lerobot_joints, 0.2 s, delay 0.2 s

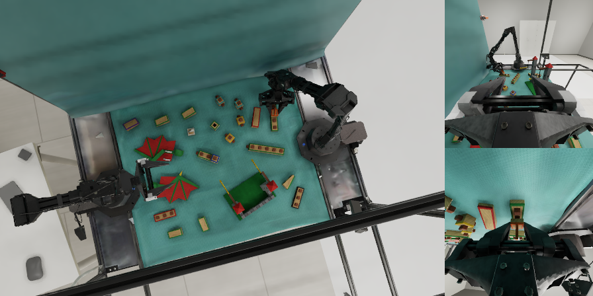R joints -63 11 36 20 68 26, 181 -300 43, -50 9 -86, -18 -98 0, 30. L joints 0 -58 71 2 -14 -3, 0 189 306, 0 -100 2, -100 0 2, 66. Camera -94 22 1495, 12 -4 -99, -24 -97 1
{"right_j1.pos": -62.7, "right_j2.pos": 11.4, "right_j3.pos": 36.1, "right_j4.pos": 19.6, "right_j5.pos": 68.5, "right_j6.pos": 26.5, "right_grip.pos": 46, "left_j1.pos": 0.2, "left_j2.pos": -58.3, "left_j3.pos": 70.8, "left_j4.pos": 2.1, "left_j5.pos": -14.3, "left_j6.pos": -3.3, "left_grip.pos": 100}

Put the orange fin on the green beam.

{"right_j1.pos": -62.8, "right_j2.pos": 11.9, "right_j3.pos": 36.4, "right_j4.pos": 19.6, "right_j5.pos": 67.7, "right_j6.pos": 25.8, "right_grip.pos": 0, "left_j1.pos": 0.2, "left_j2.pos": -58.3, "left_j3.pos": 70.8, "left_j4.pos": 2.1, "left_j5.pos": -14.3, "left_j6.pos": -3.3, "left_grip.pos": 100}
